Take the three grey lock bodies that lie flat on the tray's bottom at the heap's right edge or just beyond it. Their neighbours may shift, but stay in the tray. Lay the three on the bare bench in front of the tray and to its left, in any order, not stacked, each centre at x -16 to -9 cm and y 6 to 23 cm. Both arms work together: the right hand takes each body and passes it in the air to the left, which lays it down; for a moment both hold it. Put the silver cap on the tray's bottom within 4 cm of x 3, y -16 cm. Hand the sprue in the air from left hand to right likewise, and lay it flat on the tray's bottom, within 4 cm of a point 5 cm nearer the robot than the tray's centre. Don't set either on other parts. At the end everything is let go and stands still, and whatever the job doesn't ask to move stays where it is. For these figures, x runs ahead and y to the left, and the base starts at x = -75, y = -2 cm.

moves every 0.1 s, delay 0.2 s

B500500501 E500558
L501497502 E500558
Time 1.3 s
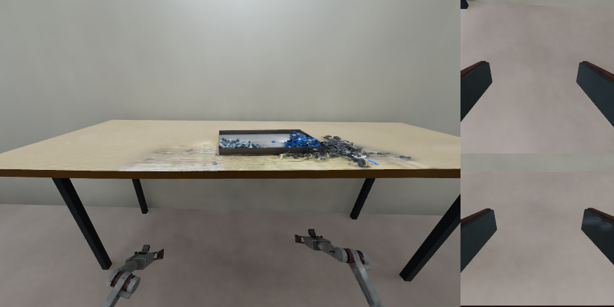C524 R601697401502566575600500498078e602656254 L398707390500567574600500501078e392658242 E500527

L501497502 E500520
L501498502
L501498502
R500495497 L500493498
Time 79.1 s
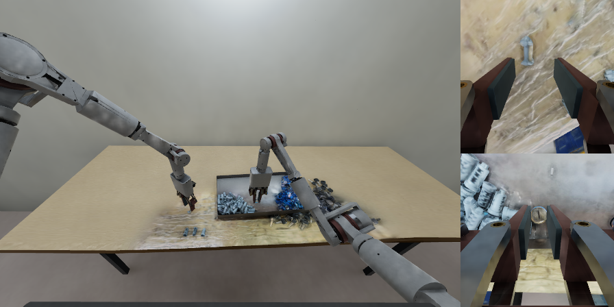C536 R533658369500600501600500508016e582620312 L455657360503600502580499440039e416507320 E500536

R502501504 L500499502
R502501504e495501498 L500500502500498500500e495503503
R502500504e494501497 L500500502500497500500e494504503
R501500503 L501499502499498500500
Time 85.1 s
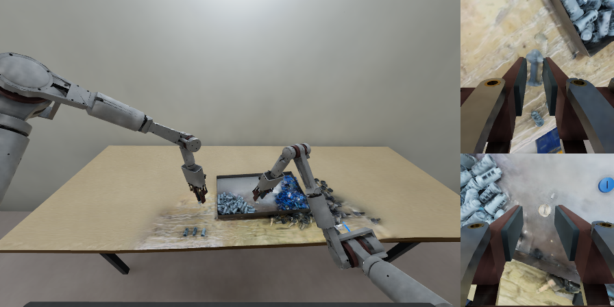C536 R536658373479596518590511543033e589633301 L469651364511599495584488446015e411515324 E500536

R501498499503496502500 L514499501498499497490
R500497499503495502500 L513500501499499497490
R500497499502496502500 L512500501499499497490
R501498500503497502500 L512499501498499497490
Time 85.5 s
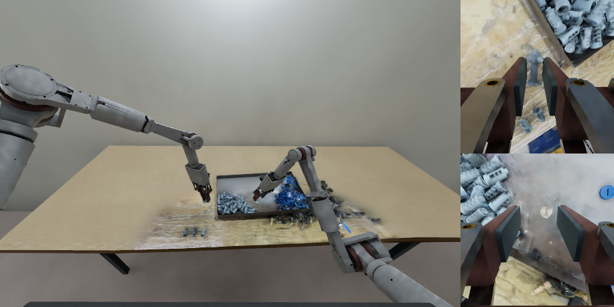C536 R536656373474594521586512550037e592635299 L475651365516598493584483449015e409519326 E500536

R500498500503496502500 L514499502498498497490
R501498499503495502500 L514500501499498497490
R501497499503495502500 L514499501499499497490e495513505
R501497499502496502500 L514499501498499497490e494515506
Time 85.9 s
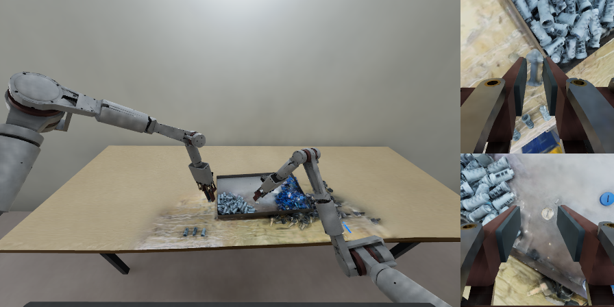C536 R535655372470592523582513556037e594636297 L481651366521597491585478451015e409522327 E500536

R500497499502497502500 L514500500498499497490
R500498499503496502506 L512500501499498497490
R500498499503495503506 L514499502499498497490
R501497499503496503500 L514499501498499497490
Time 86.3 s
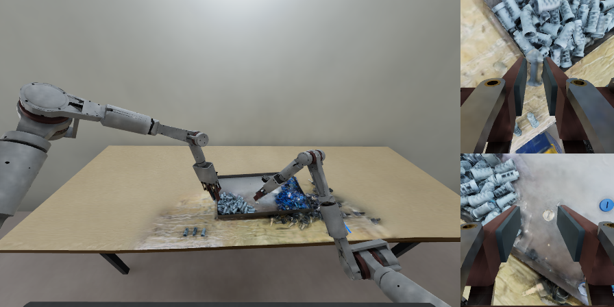C536 R535654372465590525578513562038e596637295 L486651366525596490584473454015e408527329 E500536

R501497499503496502500 L514499501498499497490e497514504
R500498499503495502500 L514500502498498497490e496515504
R500498499502496502500 L513500501499499497490
R501498499502497502500 L512499501499499497490
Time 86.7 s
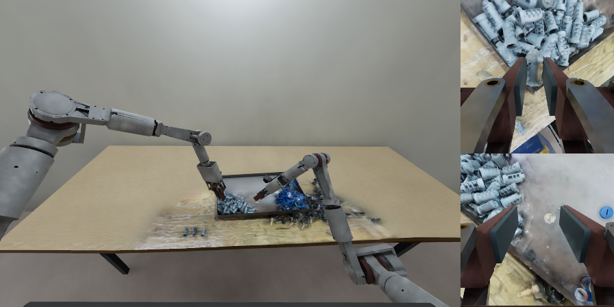C536 R535653372460588527572513568042e599639293 L493650367530595488584468456015e408531330 E500536

R501497500503496502500 L514499501498498497490
R501497499503495502500 L514499501498498497490
R500497499503495502500 L514499501499499497490
R500497499503496503500 L514500501499499496490e498514503
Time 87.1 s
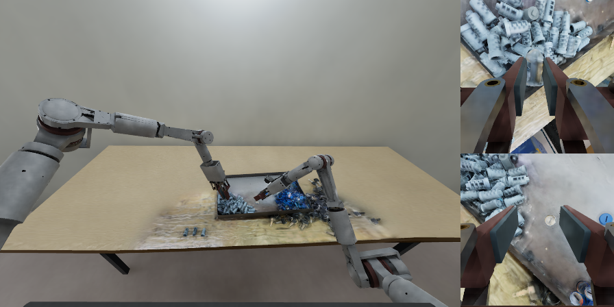C536 R535652371455585527567512573042e601640291 L498650368534593487584463459015e409535331 E500536

R500498499502497502500 L512500501498499497490e497515503
R501498499502496502507 L514500500498499497490
R500497499503495503507 L514499501499498497490
R501498499503496502500 L514499501498498497490
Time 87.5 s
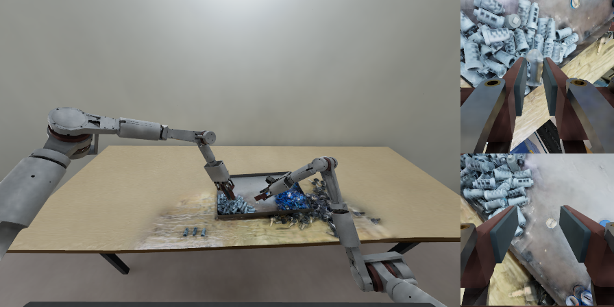C536 R535651371450582528562511578043e603641289 L504650368539591485582458461015e410540332 E500536

R501498499503496502500 L514499501498499497490
R501497499503496502500 L514500501499499497490
R501497499502496502500 L512499501499499497490e500513502
R500497499502496502500 L512499501499499497490e500515502
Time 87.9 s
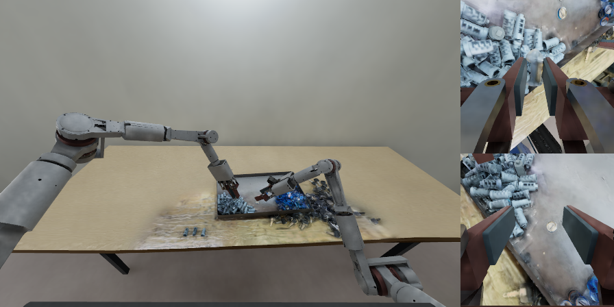C536 R535649371445579528555509583048e605642287 L510650369544588484581453465015e411545333 E500536

R500497500503496502500 L514500501498498497490
R500498499503496502500 L514500501498498497490
R501498499502496502500 L513499501499499497490
R501497499502496502500 L512499501499499497490
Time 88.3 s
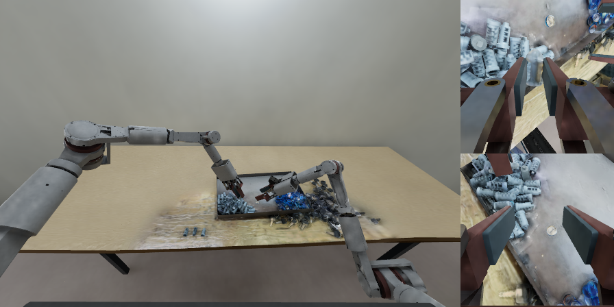C536 R535648370441576528549506587048e607642286 L516650369548586483580449468015e413549333 E500536

R500498499502496502500 L511499501498499498490
R500499500501498502500 L508500500
R501498500502498501506 L508500500500499498490e499510500
R500498499502497501506 L508499501e498511501
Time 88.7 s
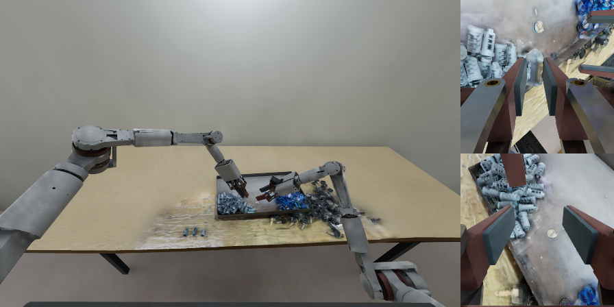C536 R535647370437573526544505590048e608643285 L520649370551584482579446470015e414552333 E500536

R500498499501497502500e498501497 L508499500499499498490
R500498499502497502500 L507499501
L506500500499500499490
R500499499501498501500 L506499500499500498490
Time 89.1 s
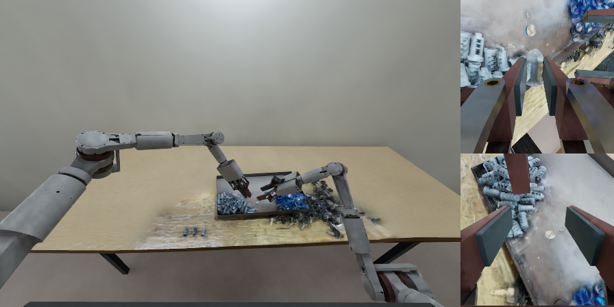C536 R536646370435571526540503591053e608643284 L523649370553583483578444471015e415556333 E500536

R500498500501498501500 L505499501
R501499500501498501500 L505500501499499499490
R500498500 L505500500
R500498500501499501500 L505500500
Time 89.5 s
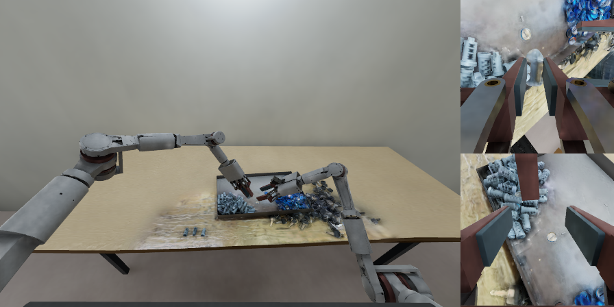C536 R535646369433569525537503593053e608643284 L526649370555582482577442472015e416557333 E500536

L503499500500500499490
R501500499501499500500 L503499500e498505500
R500499499501498501500 L504499501499499499490
R500498500501498501500 L505499500
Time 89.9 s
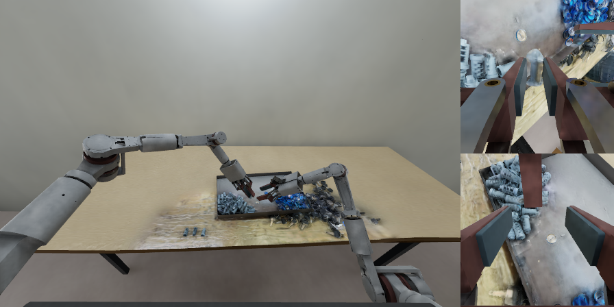C536 R535645369431568525535501594053e609644283 L528649370556581482576441473015e417558333 E500536

R500498500502498501500 L504499500500499499490
R500499499502497501500 L505500500500500498490
R500499499 L504500501
L503500501
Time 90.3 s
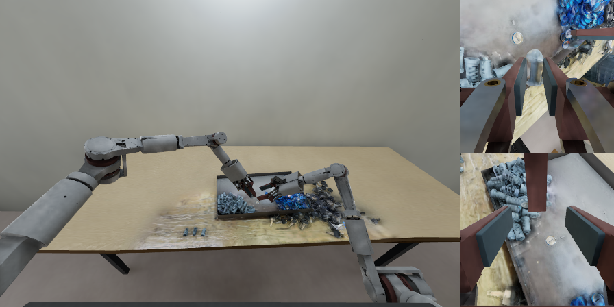C536 R535645369430567524533500595053e609644283 L529649370557580482576440474015e418560333 E500536

L501499500
hold
hold
hold
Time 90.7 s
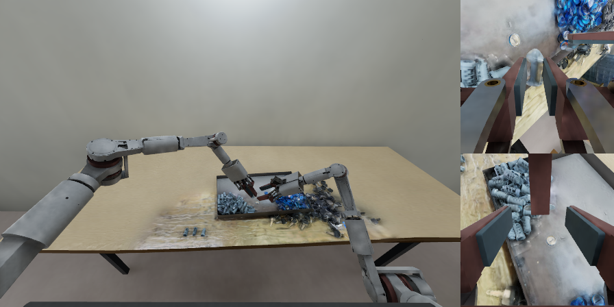C536 R535645369429567524532500595053e609644283 L530649371558579482575439474015e418561333 E500536

hold
R496503502
R491506504
R489506503
R489506503
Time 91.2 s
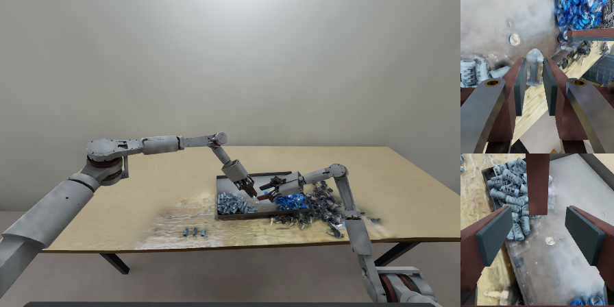C536 R534646370429567524532500595053e609644283 L530649371558579482575439474015e418561333 E500536

R490507503
R491507502
R492507502
R496504501500500501477
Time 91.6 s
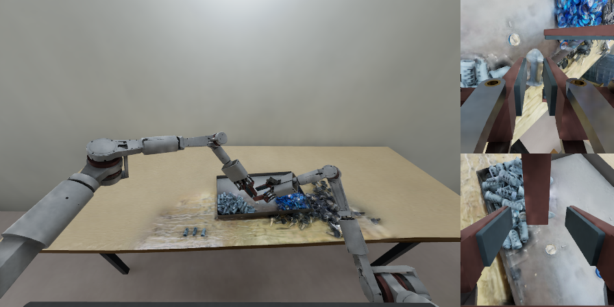C536 R530649372429566524532500595053e607644283 L530649371558579482575439474015e418561333 E500536

R499501499500500501477
R500500499500500500485
R500499500500500500493
R499500500500500500493
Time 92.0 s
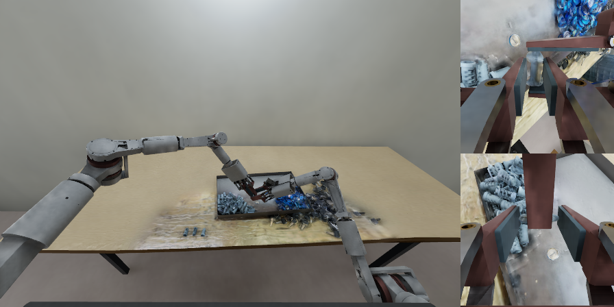C536 R528650372429566524532500595038e606645283 L530649371558579482575439474015e418561333 E500536

R499500500500500500493
L500499500499499500514
L500500500499499500513
L500500500500500500510
hold
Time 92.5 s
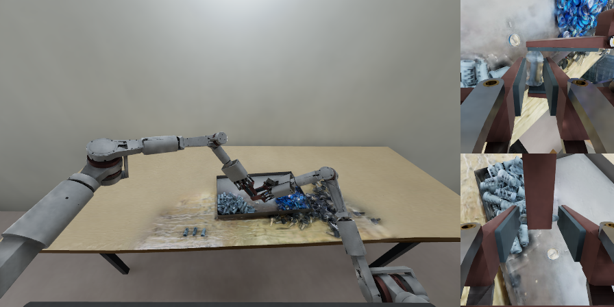C536 R528650372429566524532500595038e606645283 L530649371558579482575439475020e418561333 E500536

hold
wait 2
L497495501
L494492502
L493490503
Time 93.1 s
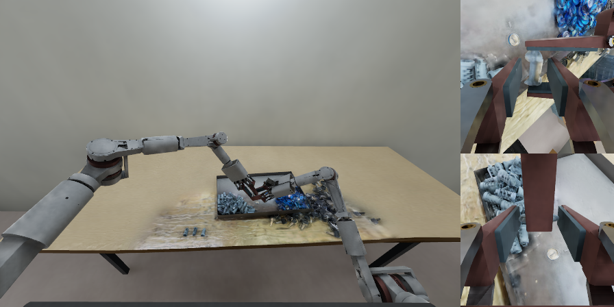C536 R528650372429566524532500595038e606645283 L530649370558579481575439475025e418560333 E500536

L492489504
R505503501500498500490 L494491502
R509507503 L495493501
R510509503500498500490 L495494500
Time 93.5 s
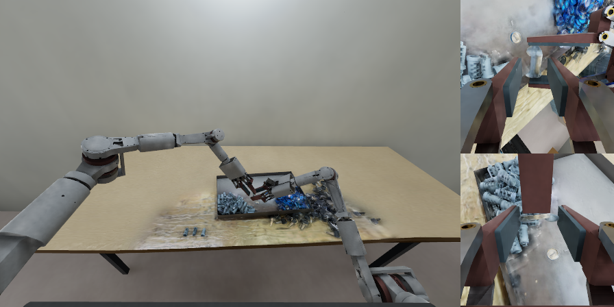C536 R528650372429566523531500595038e606645283 L527646371558579481575439475025e416559333 E500536

R507506501 L497497500
R507505502500498501490 L496498499
R509507503 L494497497
R510509503500498500490 L493496497
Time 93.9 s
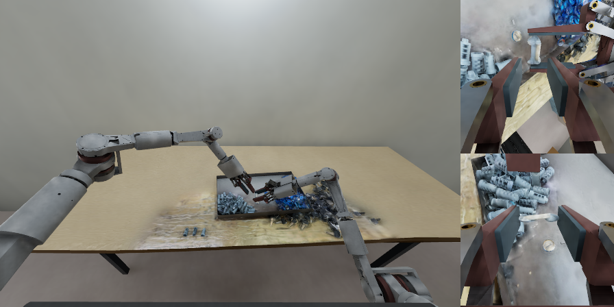C536 R532654372427565520527500596038e608644282 L525644371558579481575439475025e413557333 E500536

R510508503500497501490 L493496497
R510508503500498501490 L493497497
R510509503500498500490 L492497497
R510509503500497500490 L492496497
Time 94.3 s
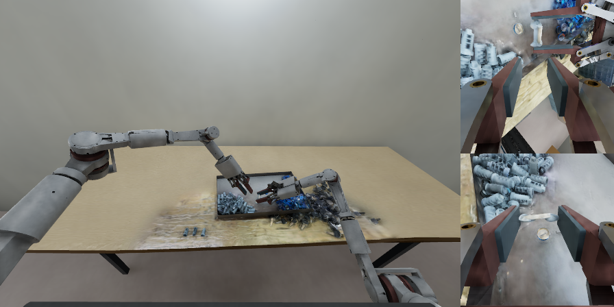C536 R536658374426565518524500597038e610644282 L523642369558579480575439475025e409555333 E500536

R511509503500497501490 L493497497
R510509503 L493497496
R509509502500498500490 L492496496
R509510502 L491496496
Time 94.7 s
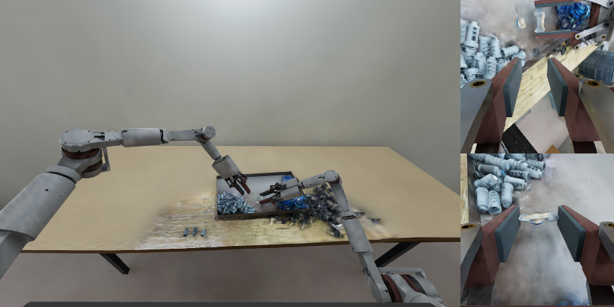C536 R540662375425564516520500598038e612643283 L520641367558579480575439475025e406554333 E500536

R506506502500499501490 L495498498
R502505500 L496498498
R500506500 L494497497
R500504500500500500517 L496498499
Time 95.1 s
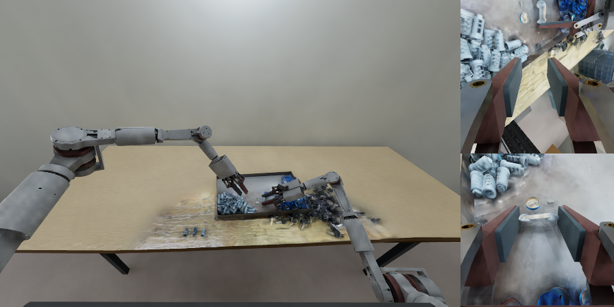C536 R543665375424563514518500598038e614643283 L517640366558579480575439475025e402552333 E500536

R500501500500500500517
R500500500500500500513
hold
hold
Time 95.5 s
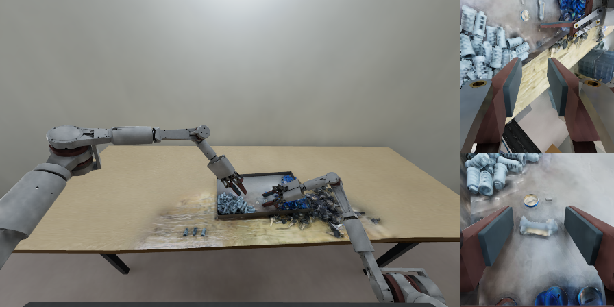C536 R543666376424563514518499598053e614643283 L516640366558579480575439475026e401552333 E500536

hold
hold
R501494500
R503490500
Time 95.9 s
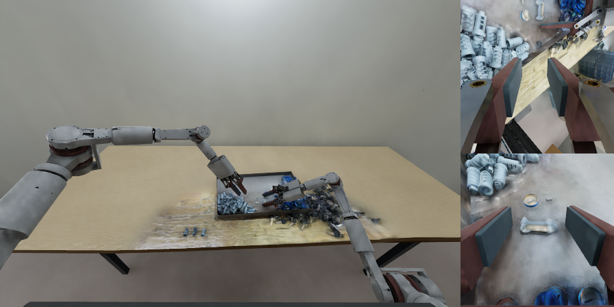C536 R543666376424563514518499598053e614643283 L516640366558579480575439475026e401552333 E500536

R503490501
R503491501
R503492500
R502492500
R502493501
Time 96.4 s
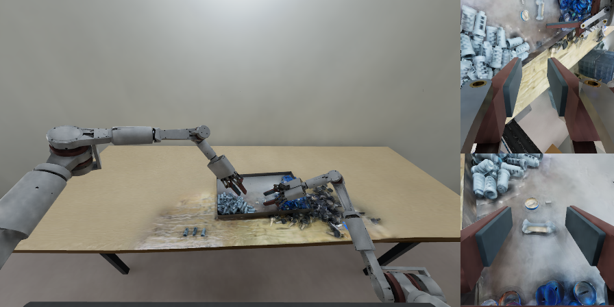C536 R544663376424563514518500598053e614642283 L516640366558579480575439475026e401552333 E500536

R502493501
R502494500
R501495500
R501495500
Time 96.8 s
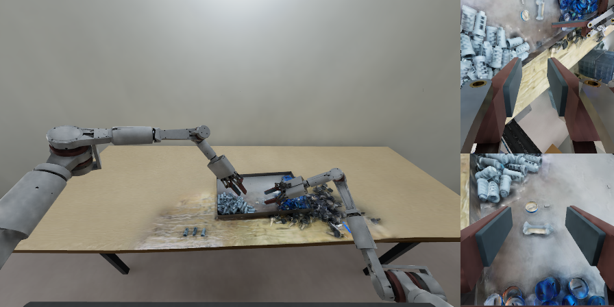C536 R545660376424563514518500598053e615642284 L516640366558579480575439475026e401552333 E500536

R502495500
R502495500
R501495500
R501495501
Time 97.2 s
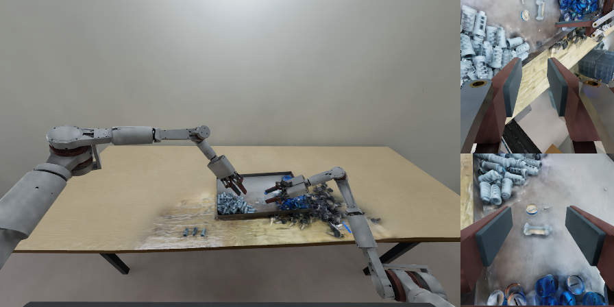C536 R546658375424563514518500598053e615641285 L516640366558579480575439475026e401552333 E500536

R501495501
R501495500
R501495500
R502495500
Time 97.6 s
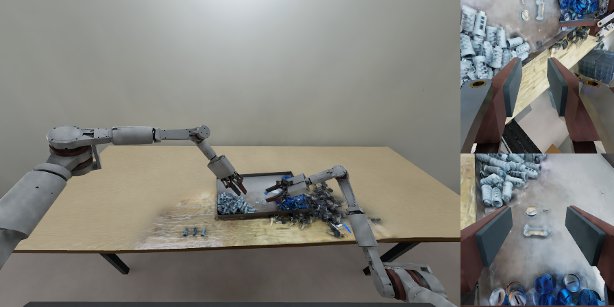C536 R546656376424563514518500598053e616641286 L516640366558579480575439475026e401552333 E500536

R501496500
hold
hold
hold
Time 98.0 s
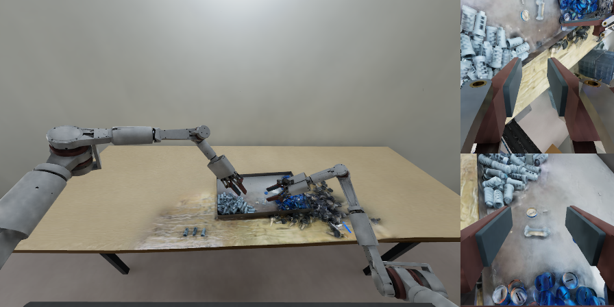C536 R547655376424563514518500598053e616641286 L516640366558579480575439475026e401552333 E500536

hold
hold
hold
hold
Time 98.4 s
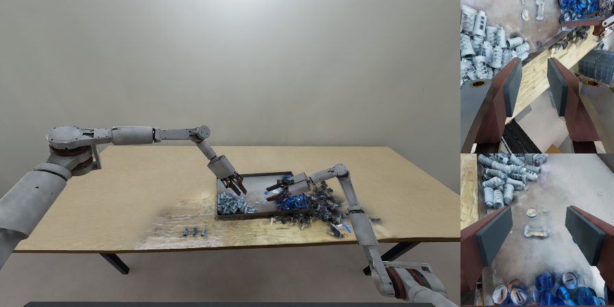C536 R547655376424563514518500598053e616640286 L516640366558579480575439475026e401552333 E500536

hold
hold
hold
hold
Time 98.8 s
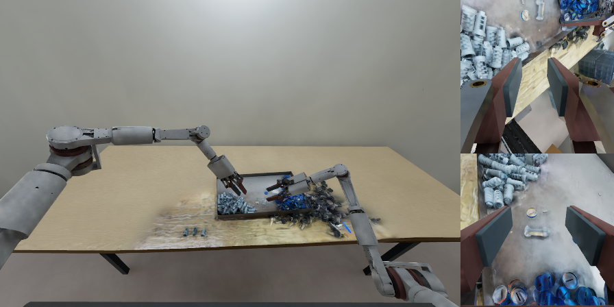C536 R547655376424563514518500598053e616640286 L516640366558579480575439475026e401552333 E500536

hold
hold
hold
hold
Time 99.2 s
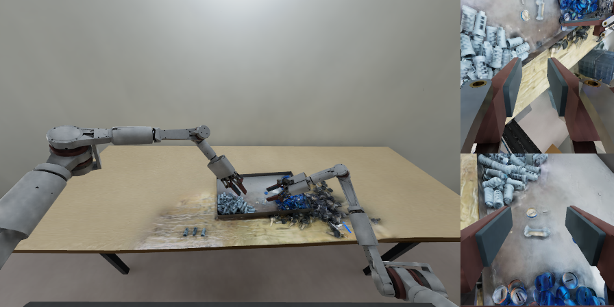C536 R547655376424563514518500598053e616640286 L516640366558579480575439475026e401552333 E500536

done
